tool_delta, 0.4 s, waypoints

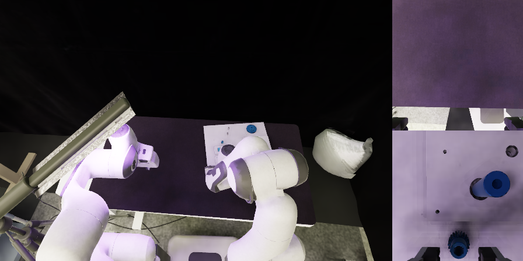R 119 1174 501, 0 100 0, 100 0 6, 33. L -277 911 435, -1 100 0, 100 1 -7, 78. Camera 1215, -2 83 56, 100 3 0

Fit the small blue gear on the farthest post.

R502501511500500500501
